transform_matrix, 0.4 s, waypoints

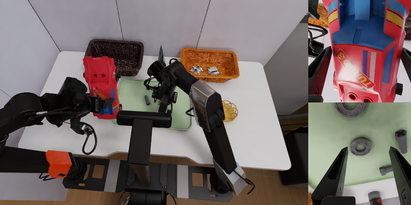R 304 -41 67, 6 13 -99, 12 98 14, 53. L 206 180 244, 68 -29 -67, 22 96 -18, 90. Camera -109 -34 799, 49 3 -87, 8 -100 1
right matrix: -0.991 0.120 0.058 0.304 0.127 0.983 0.135 -0.041 -0.040 0.141 -0.989 0.067; gripper: 0.053
left matrix: -0.697 0.221 0.682 0.206 0.024 0.958 -0.286 0.180 -0.716 -0.183 -0.673 0.244; gripper: 0.090

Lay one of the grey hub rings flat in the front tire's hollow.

right matrix: -0.992 0.024 0.124 0.323 0.027 0.999 0.021 -0.054 -0.123 0.024 -0.992 0.058; gripper: 0.054
left matrix: -0.697 0.222 0.682 0.207 0.024 0.958 -0.287 0.180 -0.716 -0.184 -0.673 0.244; gripper: 0.050
